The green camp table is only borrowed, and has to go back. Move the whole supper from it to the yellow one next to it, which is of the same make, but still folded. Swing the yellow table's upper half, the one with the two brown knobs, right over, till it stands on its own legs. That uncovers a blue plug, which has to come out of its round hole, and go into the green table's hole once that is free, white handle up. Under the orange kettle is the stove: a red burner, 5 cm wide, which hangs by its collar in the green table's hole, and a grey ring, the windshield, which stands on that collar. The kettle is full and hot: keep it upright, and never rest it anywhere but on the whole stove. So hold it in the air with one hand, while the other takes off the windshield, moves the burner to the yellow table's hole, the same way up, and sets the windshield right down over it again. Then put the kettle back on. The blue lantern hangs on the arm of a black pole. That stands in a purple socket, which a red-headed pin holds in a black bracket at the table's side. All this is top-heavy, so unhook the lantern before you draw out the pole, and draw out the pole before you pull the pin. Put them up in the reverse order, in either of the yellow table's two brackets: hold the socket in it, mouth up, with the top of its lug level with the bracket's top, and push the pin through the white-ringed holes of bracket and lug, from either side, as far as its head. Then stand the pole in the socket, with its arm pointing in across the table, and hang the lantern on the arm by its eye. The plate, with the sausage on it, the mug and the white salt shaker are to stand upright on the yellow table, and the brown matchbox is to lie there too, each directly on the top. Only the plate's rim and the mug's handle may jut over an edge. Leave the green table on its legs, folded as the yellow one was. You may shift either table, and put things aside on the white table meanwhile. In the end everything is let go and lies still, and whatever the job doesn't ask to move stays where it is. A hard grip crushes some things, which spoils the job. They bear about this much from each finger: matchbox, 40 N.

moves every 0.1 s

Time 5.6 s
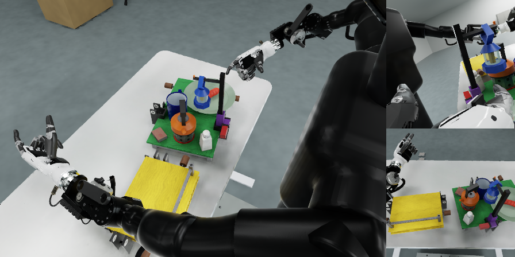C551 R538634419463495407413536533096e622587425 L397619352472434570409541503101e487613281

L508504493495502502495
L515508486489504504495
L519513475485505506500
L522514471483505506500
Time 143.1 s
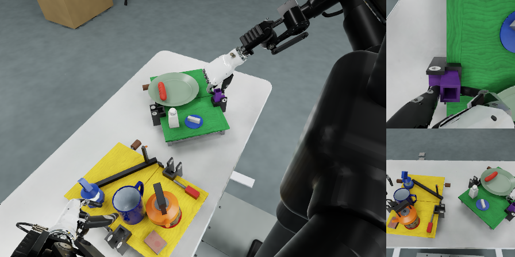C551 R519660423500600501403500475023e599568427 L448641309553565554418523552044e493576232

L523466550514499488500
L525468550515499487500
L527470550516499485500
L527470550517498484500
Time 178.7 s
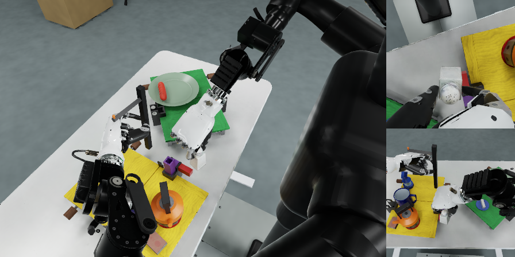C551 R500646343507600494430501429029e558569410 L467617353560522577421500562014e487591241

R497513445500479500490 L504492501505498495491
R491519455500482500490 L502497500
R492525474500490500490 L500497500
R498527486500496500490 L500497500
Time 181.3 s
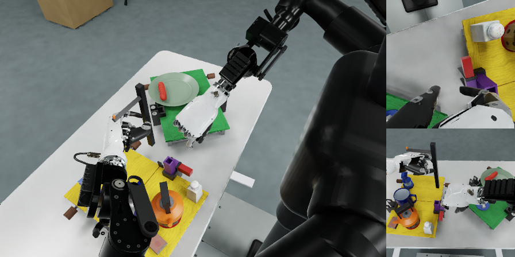C551 R498647358490599486426483435025e570572420 L468616353560518578421500561014e488591239

R505508567494519507500 L515503491
R505510567494519507500 L521505487
R506512567494519506500 L523506485
R506514568494519506500 L519511486
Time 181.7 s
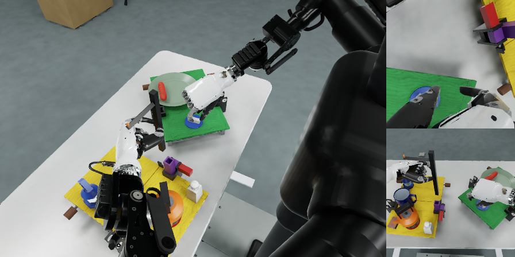C551 R499650383475595481415469457025e587576427 L476617348560518578421499561014e491589234

R506516568495519507500 L515515489
R507517567495518506500 L508517494
R507518566494518506500 L503517498
R507518565495518506500 L501511499
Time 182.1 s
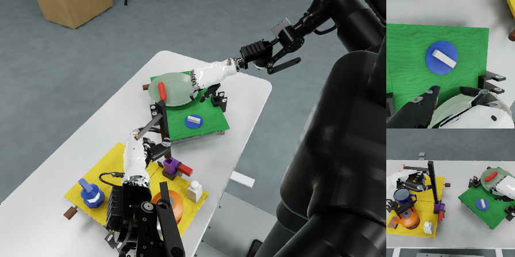C551 R500654410459590482412456482025e597581429 L479622346560518578421500561014e492590232

R509520564495517506500 L501505500
R507518557495515507500
R507518552496514506500
R505515533498509503500e508522498
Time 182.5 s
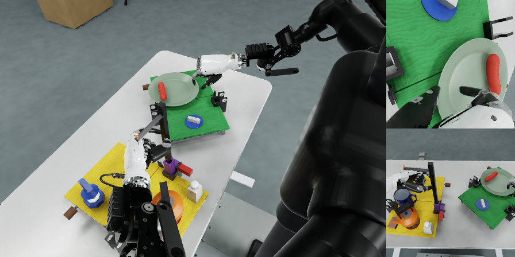C551 R501658433446583487416446503025e600588429 L479623346560518578421500561014e492590232

R504512521499506502500e509520498
R508515508498503499500
R505509502
R501502499
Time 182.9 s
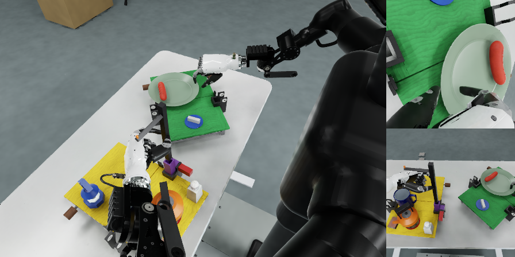C551 R502661437445583488416445507025e602592429 L479623346560518578421500561014e492590232

R501502500
R501502500
R501502500
R501502500
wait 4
L500503499
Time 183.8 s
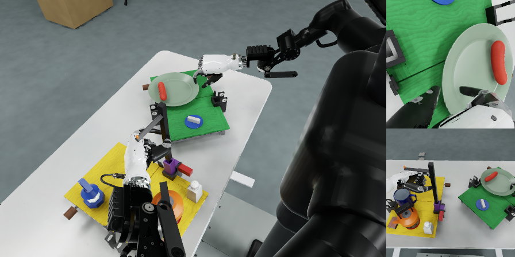C551 R502661437445583488416446507025e602592429 L479623346560518578421500561014e492590232

L499505499501499500491
L499504500
Re507507499 L500504500
Re508508498 L500504500
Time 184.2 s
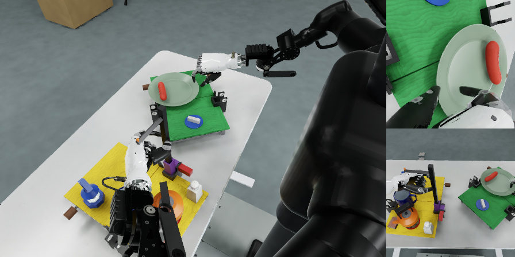C551 R502660437445582488417445507025e603593428 L479625346559518579420499560014e492591232

R505507500 L500506500
L500506500
R497495501 L500504500
R498497501 L500504500
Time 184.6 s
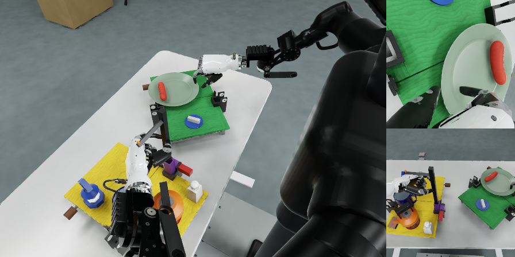C551 R502661437445583488416446507025e603594428 L479628346559518579420499560014e492592232

Re508509498 L500505500
Re509510498 L500505500
R506508499 L500505500
L500506500
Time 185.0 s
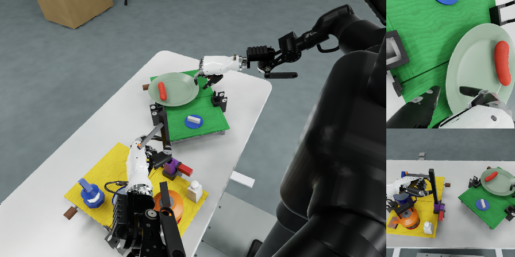C551 R503662436446583488416447507025e605596428 L479630346559518579420499560014e492593233

R497495501 L500505500
R498497500 L500505500
L500506500
Re506508498 L500505500
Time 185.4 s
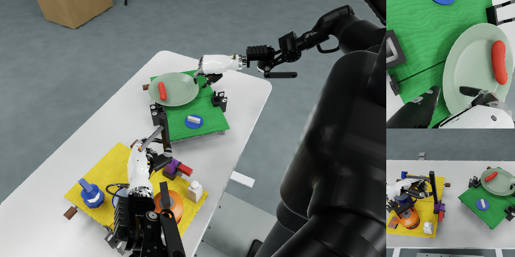C551 R502660437445583488417445507025e606596428 L479632346559518579420499560014e492595233

Re507509497 L500505500
R504506498 L500506500
L500506500
R498496502 L500505500
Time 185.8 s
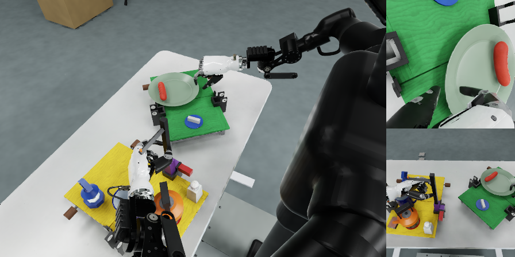C551 R503662436446583488416446507025e607598427 L479635346559518579420499560014e492596234

R498497502 L500505500
L500505500
L499505500
Re505507498 L499506500
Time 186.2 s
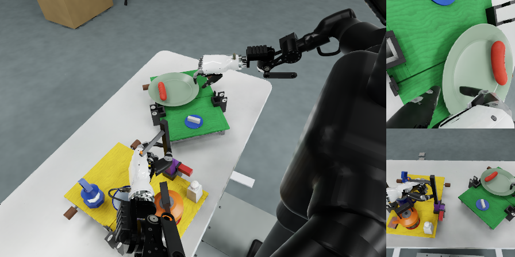C551 R502661437445583488417445507025e607599427 L479637346559518579420499560014e492597234

Re505507498 L500505500
R504506499 L500504500
R500499500 L500504500
R498495501 L500503500
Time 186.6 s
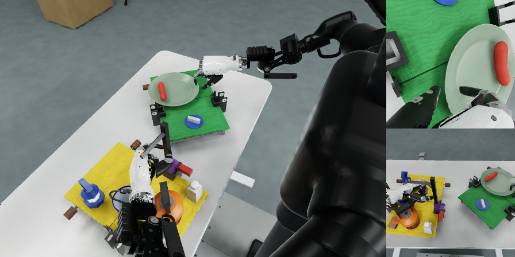C551 R503662436446583488416446507025e608600426 L479639346559518579420499560014e492598235

R498497501
hold
hold
hold
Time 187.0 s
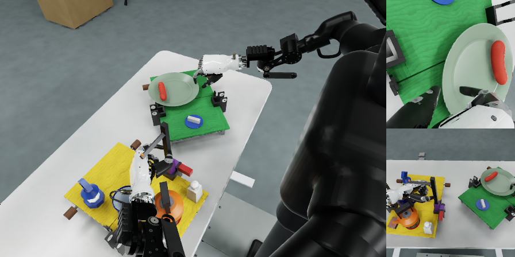C551 R502661437445583488416446507025e608600426 L479639346559518579420499560014e492598235

hold
hold
L500500500500500500528
L500500500500500500528
L500500500500500500516
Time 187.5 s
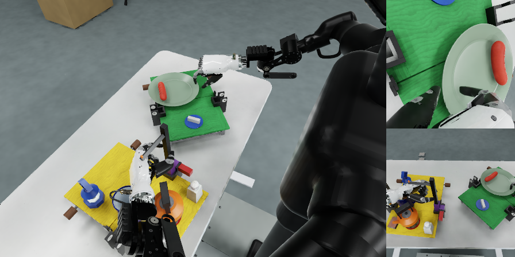C551 R502661436445583488416446507025e608600426 L479639346559517579420499560030e492598235

L500500500500500500505
hold
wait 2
L495498497501504501500
L491496494502507503500
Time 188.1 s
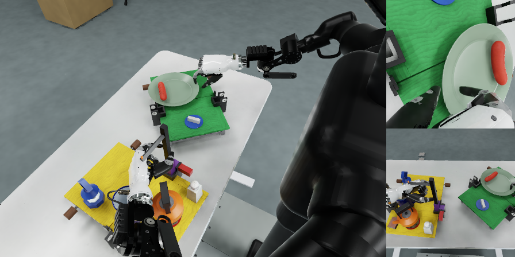C551 R502661436445583488416446507025e608600426 L478638345562517576423498563031e491598235

L485493494502508504500
L483492496502508503500
L478491499503506503500
L476491502503505503500
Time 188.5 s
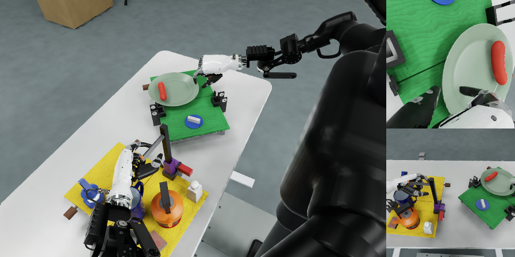C551 R502661436445583488416446507025e608600426 L471636343569518570430493571031e489598239

L472493506501499501500
Re504505498 L469494510498494498500
Re504506498 L466493505494493500517
R503505499 L463489500492493504517
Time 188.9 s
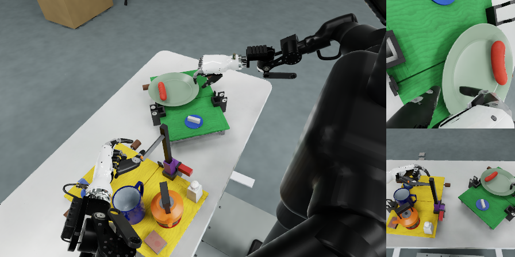C551 R503662436446583488416446507025e609601426 L458634345564522573425497566041e486597244

L457483491488492507522
R498496501 L454480483484492509517
R499497501 L454478478482491510509
L458481477481490510500
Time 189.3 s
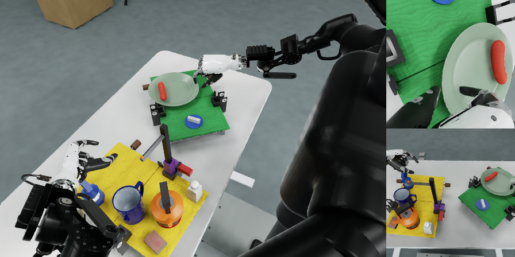C551 R502661437445583488416446507025e609602426 L440629338551547572418503556057e485589245

L466504476484494509500
L472526476488498509500
L478540477491500505500
L481542478493500502500
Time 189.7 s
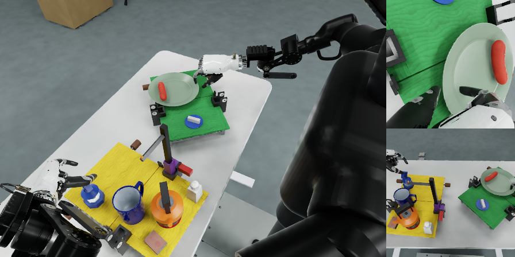C551 R503661437445583488416446507025e609602426 L429639328543564564416503553057e484589247

Re503505498 L482544477493500501500
Re503506498 L484543478494500501500
R502504498 L488532484495500500500
L492522490496500500500
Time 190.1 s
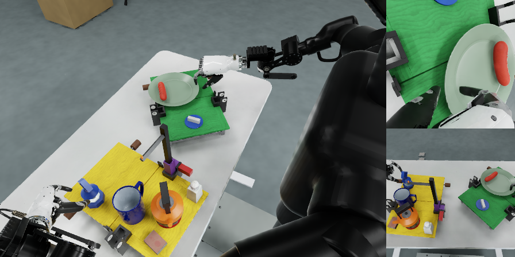C551 R503662436446583488416446507025e610603425 L422654320542569559416506553057e482594253

R498497501 L496510497
R499498501 L499503500
hold
hold
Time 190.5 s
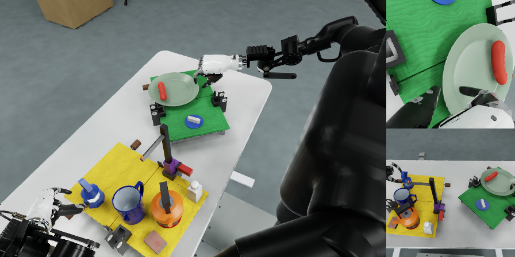C551 R503661437445583488416446507025e610603425 L422656319542570558416506553057e482595255

hold
hold
L504506504
L508512508500501499500
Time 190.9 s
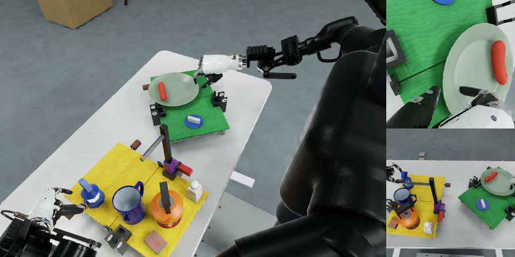C551 R503661437445583488416446507024e610603425 L423658320542570558416506553057e482595255

L510515511
L509515513
L509513512
L508510510
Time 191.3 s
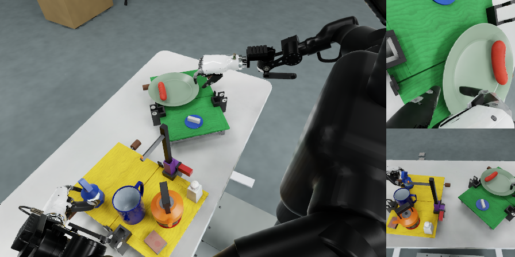C551 R503661437445583488416446507024e610603425 L426663325543570557416507554057e482598256

L504505505501500500460
L502502502501500500460
L501500501500500500464
L501500501500500500471
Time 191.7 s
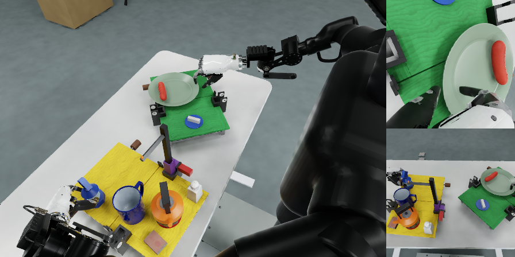C551 R503661437445583488416446507024e610603425 L427664325543570558416507554034e482599256

L501500500500500500471
L500500500500500500471
hold
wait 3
L500489500
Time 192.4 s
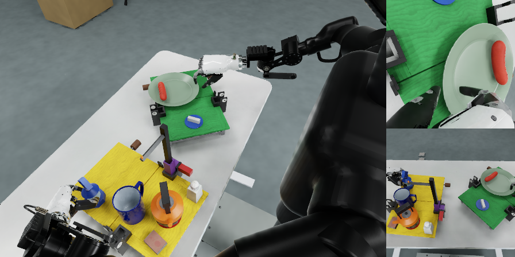C551 R503661437445583488416446507024e610603425 L427664325543570557416507554034e483598255

L500479500
L505464504501498501490
L511456506501497502490
L521451506502496502490
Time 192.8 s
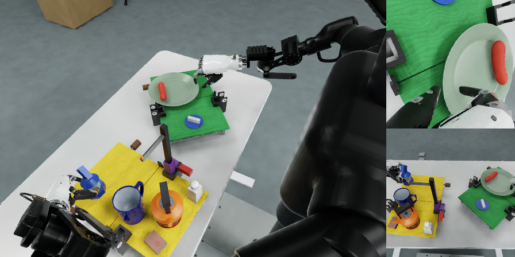C551 R503661437445583488416446507024e610603425 L431650327540570559414507551034e484591247

L526450504502495502490
L537460498501495503490
L543469492501494504490
L547484488501495502490
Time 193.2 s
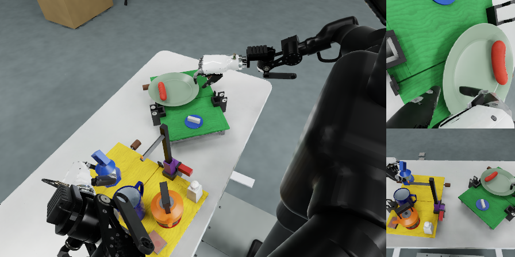C551 R503661437445583488416446507024e610603425 L446636327533570564410502543034e491582233

L545494488500496501490
L538502489
L530504491500499501490
L522505492
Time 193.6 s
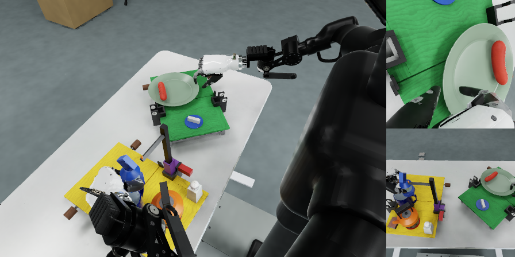C551 R503661437445583488416446507024e610603425 L461636323530570565409501540034e498578226

L519505493
L510502496
L503501498
hold
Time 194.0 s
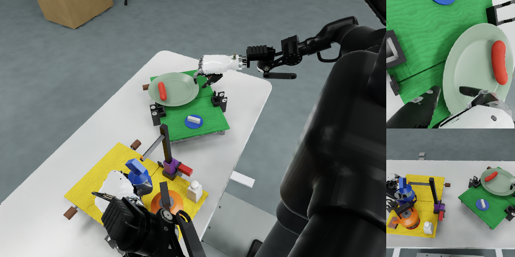C551 R503661437445583488416446507024e610603425 L464637322530570565408501540034e500577224

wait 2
L501500502
L503500504
L505499505
L505499506
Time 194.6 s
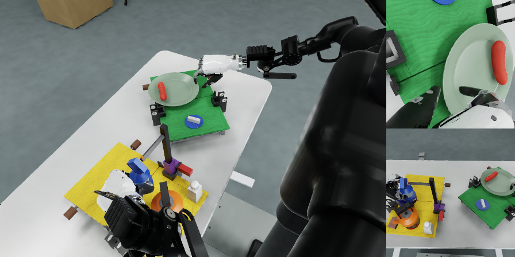C551 R503661437445583488416446507024e610603425 L465637323529570565408502540034e499577225

L504499507
L504498507
L503498505
L503498506
